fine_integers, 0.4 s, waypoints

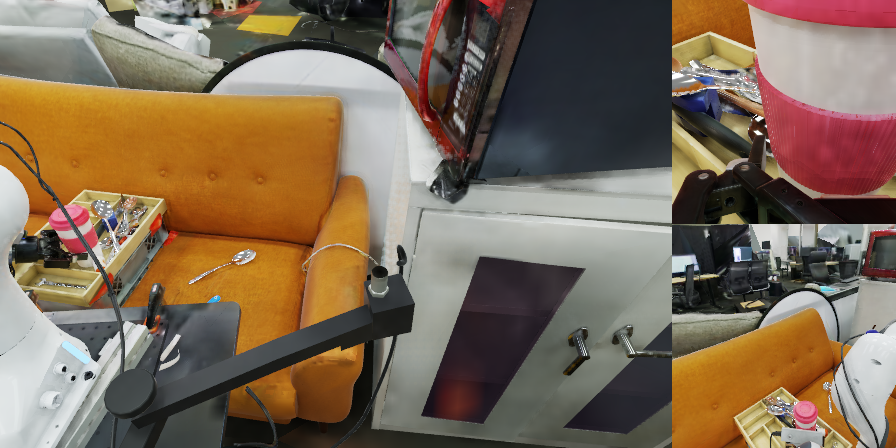R 519 222 220, 43 -80 -42, -88 -48 1, 87. Camera -339 -469 1073, 73 -4 -68, -6 -100 0
51878,22207,22023,19454,-11535,12395,8720

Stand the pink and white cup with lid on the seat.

52007,22264,22484,19433,-11553,12407,8663
